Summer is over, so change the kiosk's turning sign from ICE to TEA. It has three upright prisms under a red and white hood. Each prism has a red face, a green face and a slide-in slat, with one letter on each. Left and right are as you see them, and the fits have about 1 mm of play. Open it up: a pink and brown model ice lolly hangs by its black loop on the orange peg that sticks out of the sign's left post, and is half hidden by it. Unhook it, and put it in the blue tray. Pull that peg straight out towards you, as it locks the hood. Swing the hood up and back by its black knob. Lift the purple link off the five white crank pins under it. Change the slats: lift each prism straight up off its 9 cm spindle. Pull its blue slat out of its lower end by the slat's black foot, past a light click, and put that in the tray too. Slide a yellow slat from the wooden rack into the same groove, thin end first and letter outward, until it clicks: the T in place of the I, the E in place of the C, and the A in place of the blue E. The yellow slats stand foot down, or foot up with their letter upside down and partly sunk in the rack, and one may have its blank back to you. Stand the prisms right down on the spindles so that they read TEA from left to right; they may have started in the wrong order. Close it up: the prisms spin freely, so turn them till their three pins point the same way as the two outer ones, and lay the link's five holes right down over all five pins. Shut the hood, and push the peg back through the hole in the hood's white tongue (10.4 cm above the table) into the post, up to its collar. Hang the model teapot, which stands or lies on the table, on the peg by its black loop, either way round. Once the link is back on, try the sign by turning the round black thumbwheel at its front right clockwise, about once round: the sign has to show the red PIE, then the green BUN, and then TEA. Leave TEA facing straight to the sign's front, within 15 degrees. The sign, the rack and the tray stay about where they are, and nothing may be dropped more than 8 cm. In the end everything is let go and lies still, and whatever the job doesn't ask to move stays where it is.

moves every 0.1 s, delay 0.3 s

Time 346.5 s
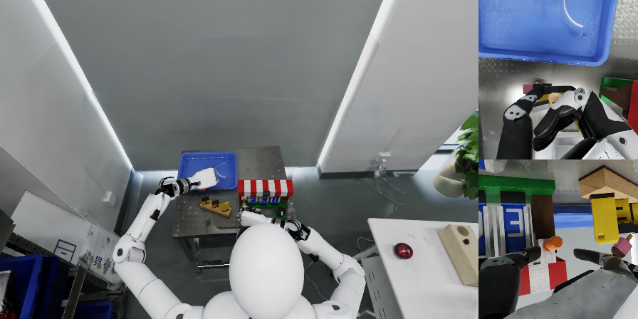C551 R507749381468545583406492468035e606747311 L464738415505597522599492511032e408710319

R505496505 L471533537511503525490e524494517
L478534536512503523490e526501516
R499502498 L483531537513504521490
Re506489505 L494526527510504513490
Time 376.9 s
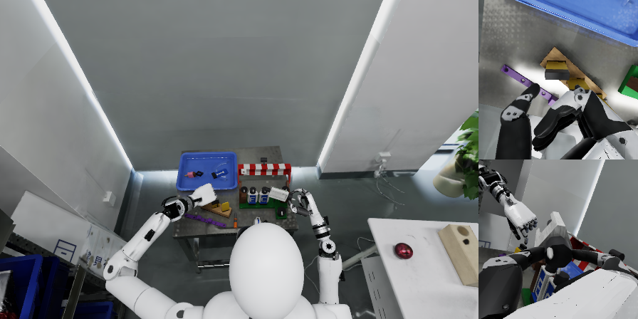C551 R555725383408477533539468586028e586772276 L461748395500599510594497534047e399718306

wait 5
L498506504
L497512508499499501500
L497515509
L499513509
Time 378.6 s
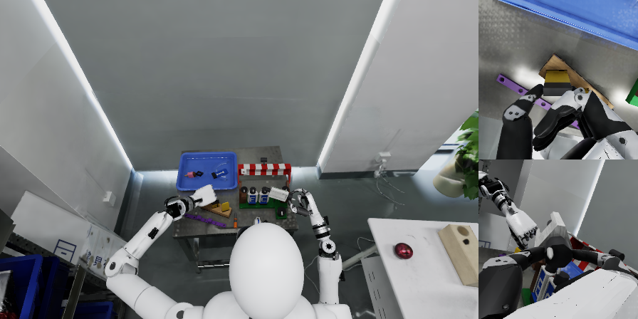C551 R555725383408477533539468586028e586772276 L460755398499600509594498533035e400718307

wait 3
L500487500
L500474501501500500490
L500468502
L500471501
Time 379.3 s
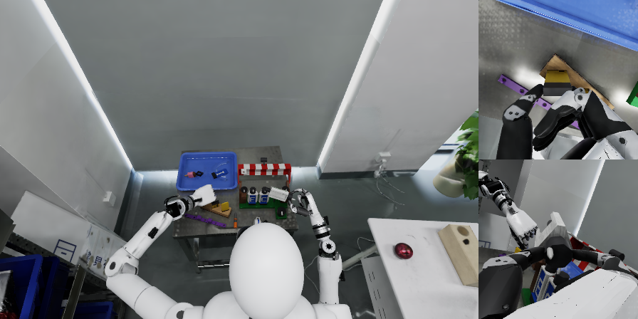C551 R555725383408477533539468586028e586772276 L459754398498600509594499533035e400717308

L503478503500500497490
L507484506499500494490e501488505
L519482511497501485490e505491509
L528477514496503478490
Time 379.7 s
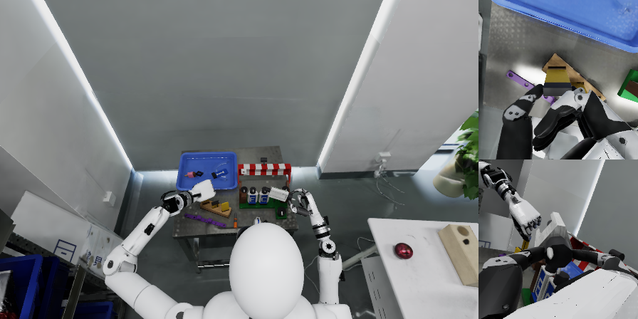C551 R555725383408477533539468586028e586772276 L459744399499600509594498533035e400714309

L533475508495504473490
L536475499495505471490
L537477488494505469490
L539479481493506467490
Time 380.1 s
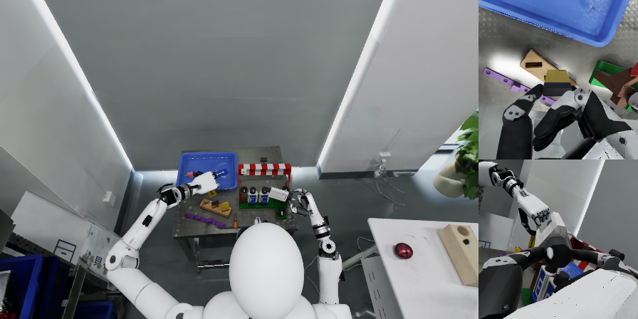C551 R555725383408477533539468586028e586772276 L468736403524597505592476531035e402712312

L542480479493506466490
L546480480492506466490
L548480483492506466490
L549478486493505466490
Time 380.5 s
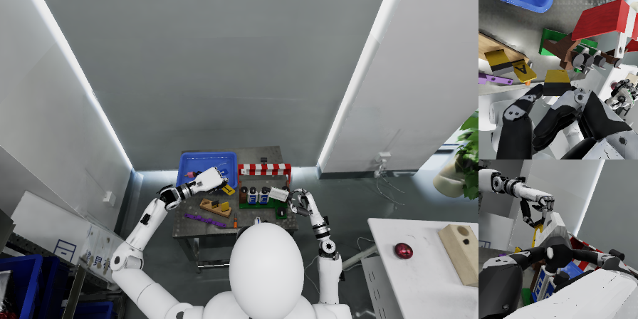C551 R555725383408477533539468586028e586772276 L483725398565576495574439528035e404718313

L539482490495503472490
L528485492496503479490
L513491496497501489490
L505497499499500496490
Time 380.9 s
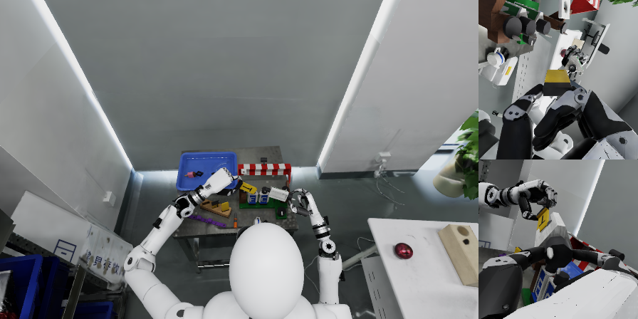C551 R555725383408477533539468586028e586772276 L502716393592536484540413530035e411730314

hold
hold
hold
hold
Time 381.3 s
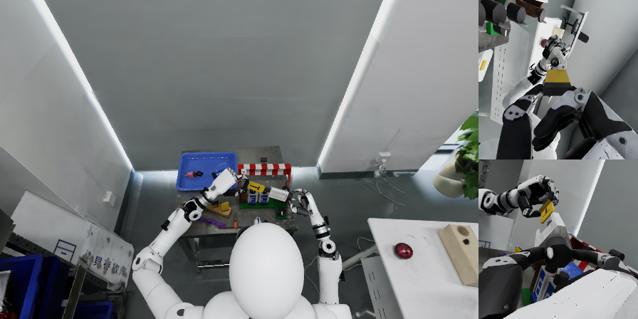C551 R555725383408477533539468586028e586772276 L507713392596523482528410533035e415735315

L499504499501501496490
L499510500501502492490
L506512499499501495490
L514507497
L517503494
L517504494
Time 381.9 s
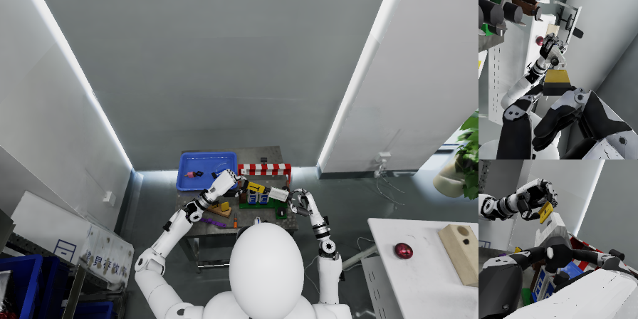C551 R555725383408477533539468586028e586772276 L507715392597517481522408531035e417738315

L517504495
L517504495
L523505493
L530506490
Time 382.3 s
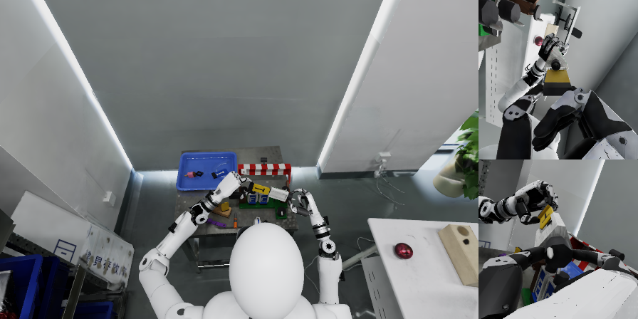C551 R555725383408477533539468586028e586772276 L513716390597516481522408531035e420740315

R496501499 L533507487
R498500500 L528505489
L520504493
L516503494
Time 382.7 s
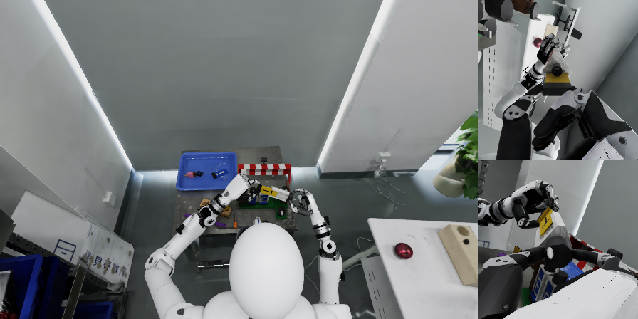C551 R556725383408477533539468586028e586771276 L522718388597516482521408531035e425743316

L509502496
L504501498
L501501499
L501501499
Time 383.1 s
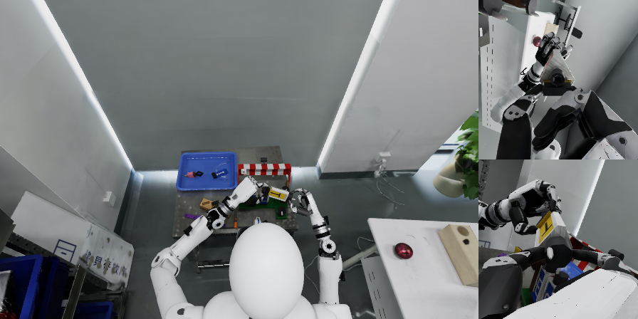C551 R556725383408477533539467586028e586771277 L530719386597516481521408532035e429745317

L501501498
L501501498
L501501499
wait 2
L501500499500501500523
L501500499500501500523
L501500500500500500519
L499500502500499500506
L490498504
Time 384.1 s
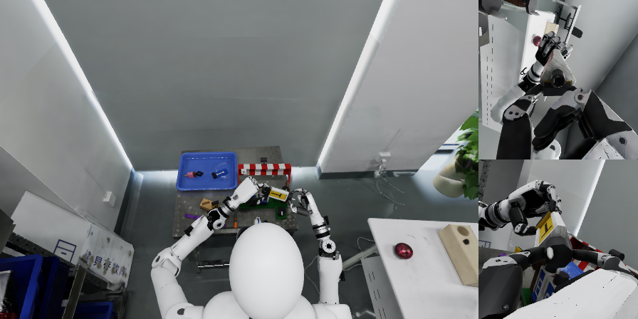C551 R555725383408477532539467586028e586771277 L530720386597516481522408531039e429745317

L482496506
R517495501502500493490 L481495506501499501496
R535489502503500487490 L486495503501499502500
R554480500506498478490 L491496501500498507500
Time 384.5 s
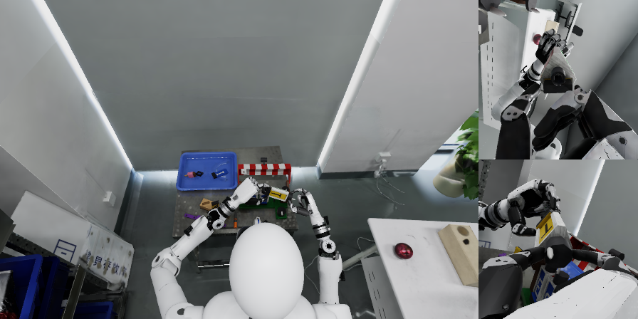C551 R556725383408477533539468586028e587771277 L529719385597516480522408531046e428745317

R562475498507495473490 L494497501500496511500
R567472497508496470490 L495500505499494518500
R564471495508497469490 L495505508497492524500
R551476495507498474490 L495506511497490528500
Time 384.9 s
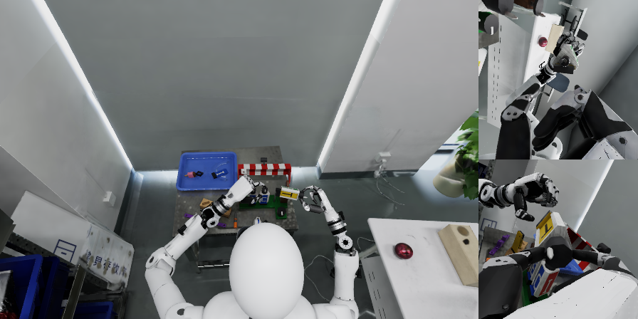C551 R571720383404494529529456585028e600765281 L524718386596523482528409532046e424741317

R539481495506499480490 L496508513497489530500
R519490497503500490490 L495507511497489530500
R508494500501501497490 L495505508497490530500
L495505507496490530500
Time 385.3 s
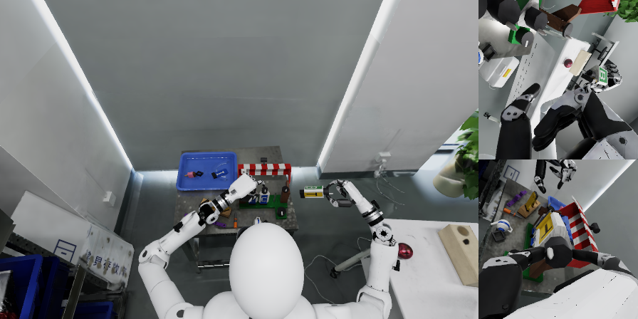C551 R593712382407526525505441580028e621749286 L522723390583555491553427543046e420731321

L495506509496489531500e530461526
L495513518496489530500e538465525
L498519525495489528500
L497519524496491523500
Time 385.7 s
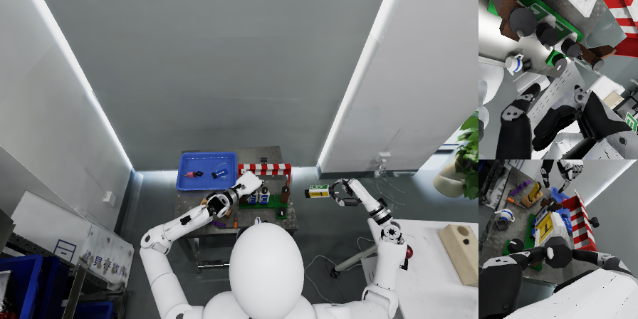C551 R596710381409531526502439579028e624745287 L519728394551586496571460558046e426716331

L499514519498494517500
L499508511499497509500
L501502503
hold
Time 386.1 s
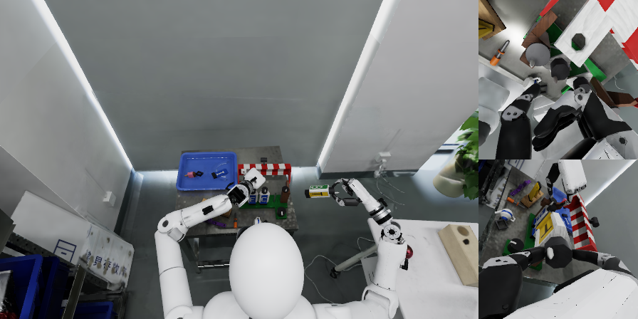C551 R596710381409531526502439579028e624745287 L517736402518598494571491570046e440705339

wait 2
L499507501501499499500
L499516501
L499521500
L498519500
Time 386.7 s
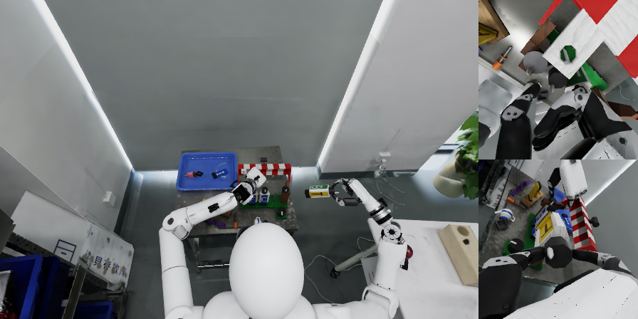C551 R596710381409531526502439579028e624745287 L517737404513599494570495571046e444704340

L499511501500499500492
L499505500500499500492
L499501501500499500460
L500501500499500500463
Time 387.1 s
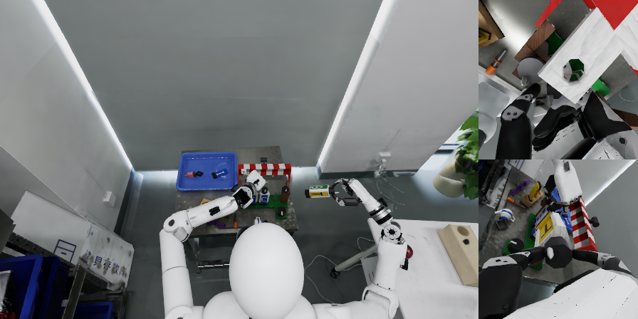C551 R596710381409531526502439579028e624745287 L517744404514599495570494571045e444707340

L500501500500500500477
L499501500500500500478
L499501500500500500478
hold
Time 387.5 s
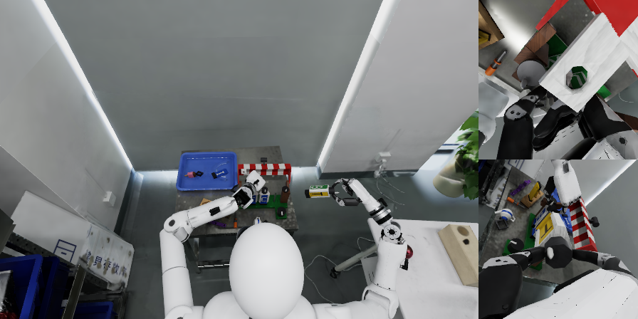C551 R596710381409531526502439579028e624745287 L517744404514599495569494572028e444708340

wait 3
L501491500501497500490
L502481501502493499490
L502470502502495499490
L501465502
L501463502
L502463502
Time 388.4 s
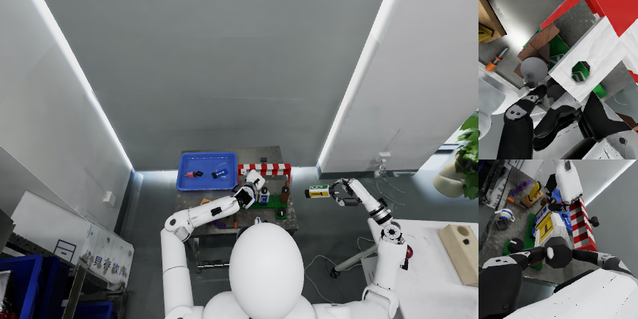C551 R596710381409531526502439579028e624745287 L516741404514599496565494576028e445706340

L502463502
L502462501
L504468497
L506474494501501500490
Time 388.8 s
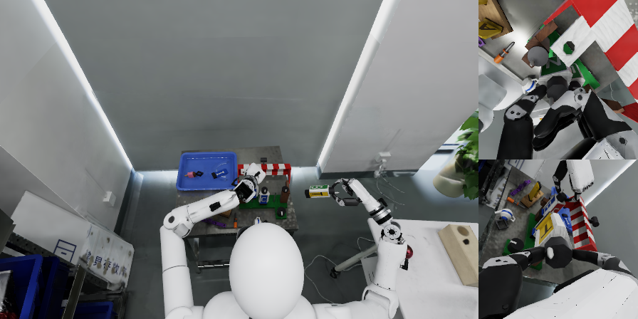C551 R596710381409531526502439579028e624745287 L516729404514599496565494576028e446699341

L511478485501502500490
L515477478501503500490
L522479477501504499490
L526481480501503499490
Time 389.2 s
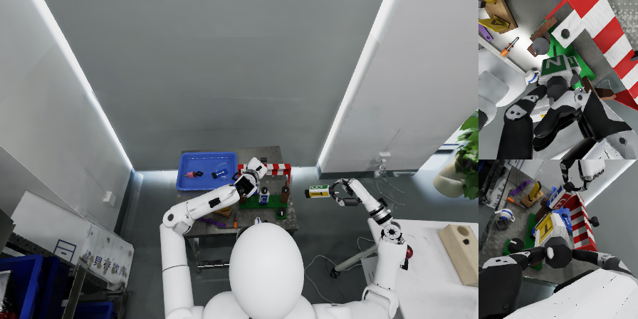C551 R596710381409531526502439579028e624745287 L517719402514599496565494576028e448693341

L531488486500503500490
L535492492500504500490
L533500501500503500490
L531505507500503499490
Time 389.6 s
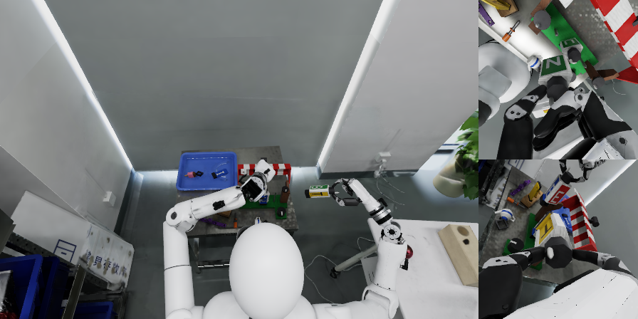C551 R596710381409531526502439579028e624745287 L525713395514599496568494573028e453689341

L526511515500503500490
L522514520500503500490
L517514521500503500490
L515512519501504500490
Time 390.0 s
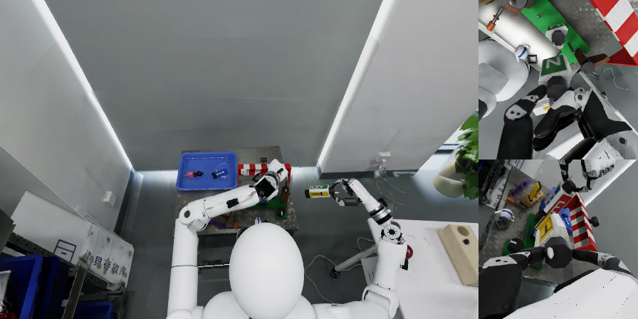C551 R596710381409531526502439579028e624745287 L538714396514599495571494570028e463688341

L509506511
L504501503
L501498500
L501497499
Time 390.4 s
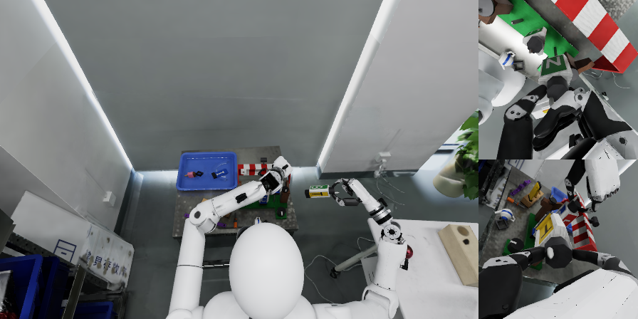C551 R596710381409531526502439579028e624745287 L544719404513599494574494567028e470691341

L502497500
L501498500
L501498500
L501498500
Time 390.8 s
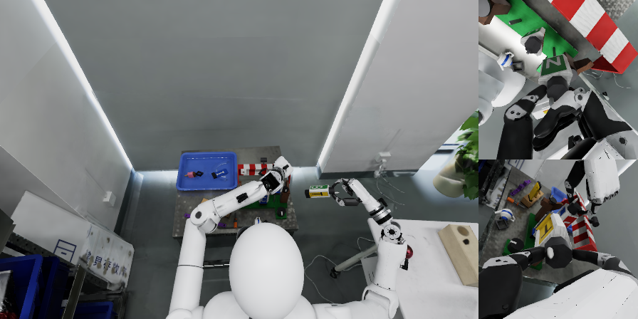C551 R596710381409531526502439579028e624745287 L544719405513599494575494566028e470691341

hold
hold
hold
hold
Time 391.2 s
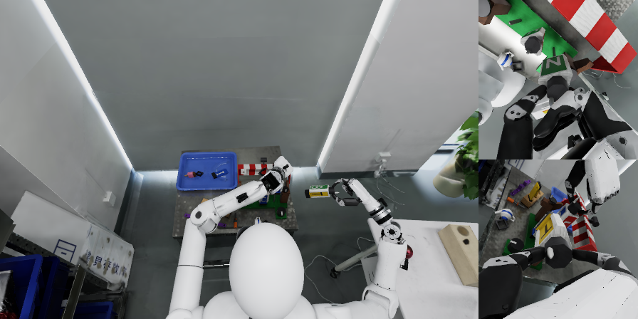C551 R596710381409531526502439579028e624745287 L544719405513599494575494566028e470691341

L501505498500499501490
L501511497501499501490
L501518496
L499521497
L497525499
L498529499
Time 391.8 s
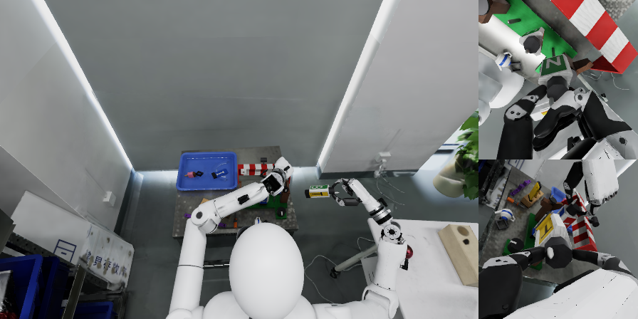C551 R596710381409531526502439579028e624745287 L545721404513599496574493567028e471693341

L498531499
L498531500
L498533499
L499532499
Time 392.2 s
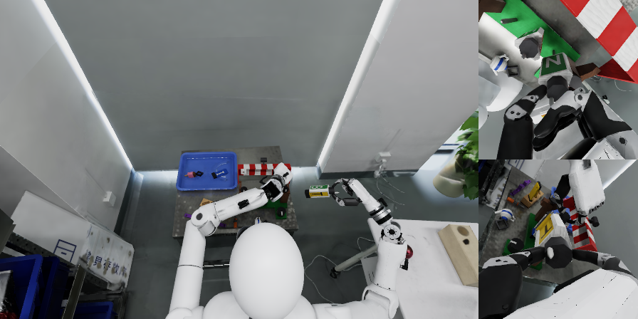C551 R596710381409531526502439579028e624745287 L545730404513599496574493567028e469698342

L499526499499498501490e502507499
L499521500499496501490e505504499
L500510500499497501525
L500503499499499501525
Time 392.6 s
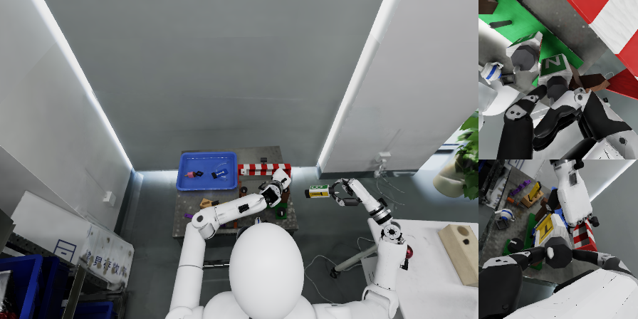C551 R596710381409531526502439579028e624745287 L545741404513599497574493567028e469703341

L500501499499500500519
L499501499500500500505
hold
L499502500
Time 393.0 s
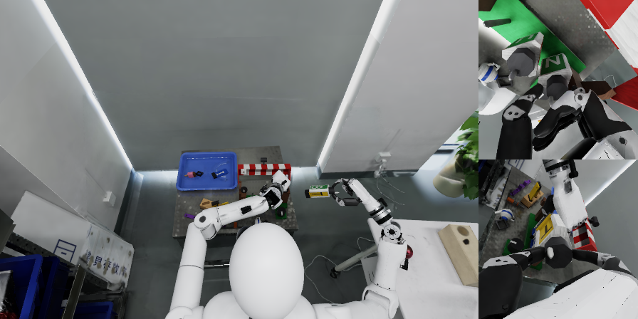C551 R596710381409531526502439579028e624745287 L545744404512599496572494569039e470704341

L498502501
hold
hold
hold
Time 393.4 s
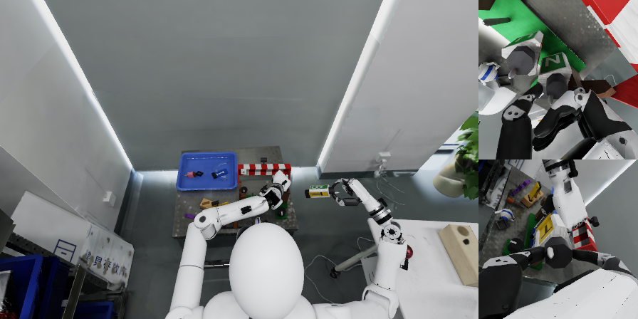C551 R596710381409531526502439579028e624745287 L545744404513599496572493569040e470704341

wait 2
L501489500
L501477500
L500474498501500498513
L499479494500501496513
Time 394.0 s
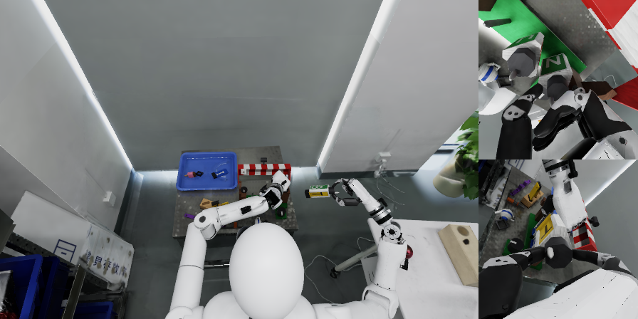C551 R596710381409531526502439579028e624745287 L545744404512599496572494569040e470704341

R485498500500498495490 L492484487500499491508
R470496501501495490490 L486485483500497486500
R453493506501493484490 L476489484500495483500
R444494512501493479490 L470491487500494481500
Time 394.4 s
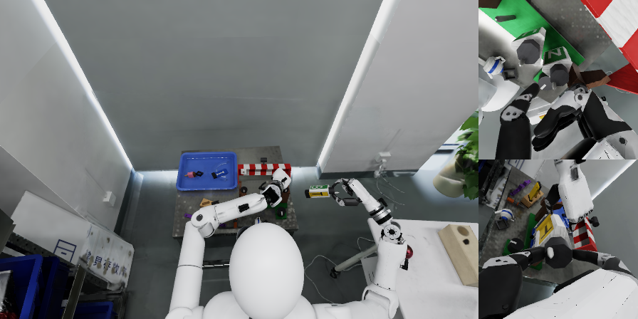C551 R595710382409532526501439580028e624744287 L544736402516599496572491569049e466701342

R440492517503493476490 L457493492500492477500
R442491521503493476490 L447495496501491474500
R443486518504493478490 L439495495501490472500
R443480514505493480490 L438494491500491470500
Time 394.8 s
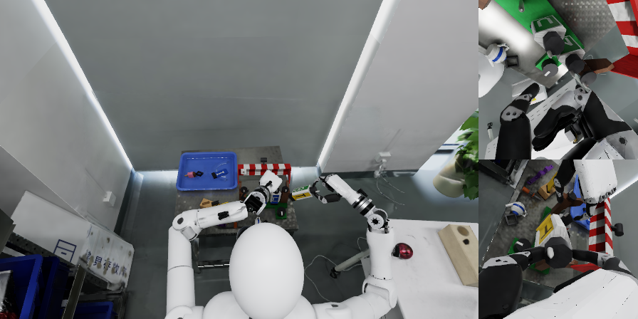C551 R575713385418555516478444580028e624739295 L535731395541591499562472573049e449709340

R438478507504493480490 L439493490501491469500e453562446
R434477502503493479490 L441494490501490470500e466562440
R439478501503493481490 L455498491499493476500
R446481502503494484490 L466499495500495482500
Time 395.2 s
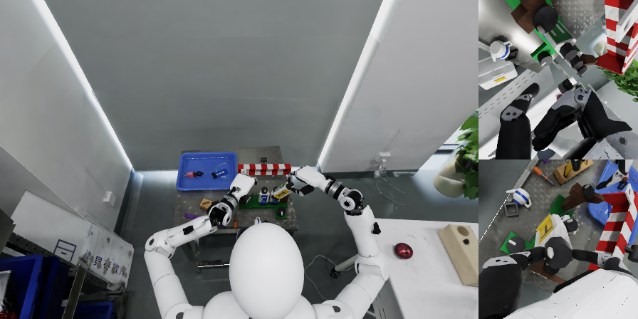C551 R552715391440580510454456577028e618729313 L512725392574566510536448578049e425727326

R455491508501495485490 L482499498500498491500
R460499512500495486490 L493503499
R466506518500495486490
R469512521501495486490
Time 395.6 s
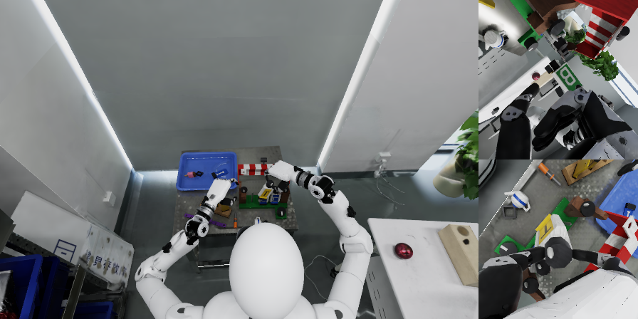C551 R531712392465593506438472573028e605717330 L496723389590540517512439579049e417744309

R476511520501496488490
R481509517501495490490 Le505505499
R488503509501497495490 Le505505499
R493498502
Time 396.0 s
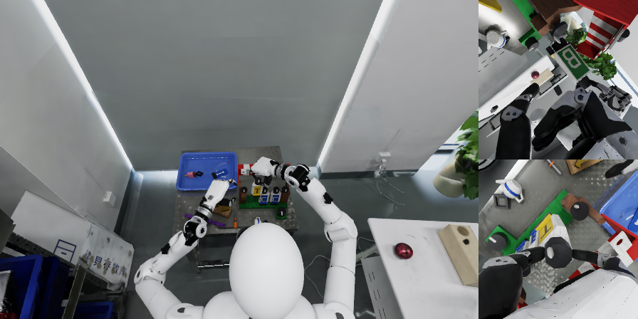C551 R520718400485599504429486570028e592709338 L495724389590539517511440579049e416745307

R497498500
hold
hold
hold
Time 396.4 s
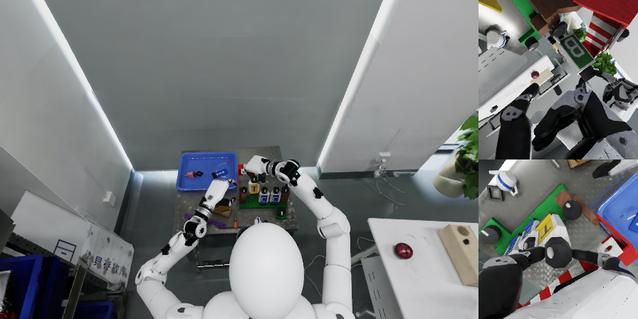C551 R517720403492600505426491567028e586706340 L495724389590539517511440579049e417746307

hold
hold
hold
hold
R500503500500500502490
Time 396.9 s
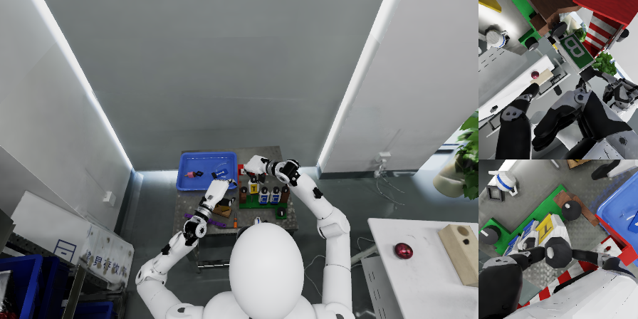C551 R516719403492600505426491567028e586707340 L495724389590539517511440579049e417746307

R500507500500501505490
R502513500499501503490
R503518499
R502525498
R502534497
R502544495496500498490
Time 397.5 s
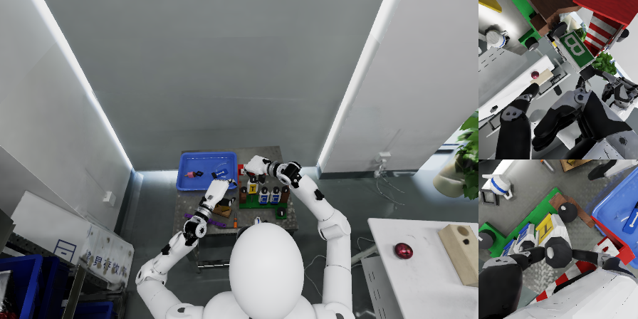C551 R516720404487599506427486567028e587709340 L495724389590539517511440579049e417746307

R501553495495500497490
R499563494495499497490
R496572493494499496490
R494577491494501496490
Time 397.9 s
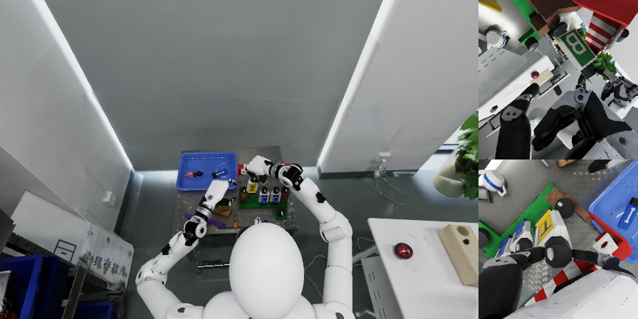C551 R517721405484598510429481568028e589711339 L495724389590539517511440579049e417746307

R489581489494503496490
R484580483493503497490
R500500500500500500490
R500500500500500500490
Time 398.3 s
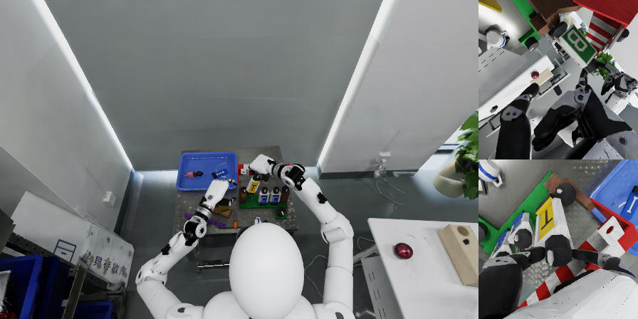C551 R522719408484598511430481569028e590712338 L495724389590539517511440579049e417746307

R502482514510505499490
R494510498
R500503499
hold
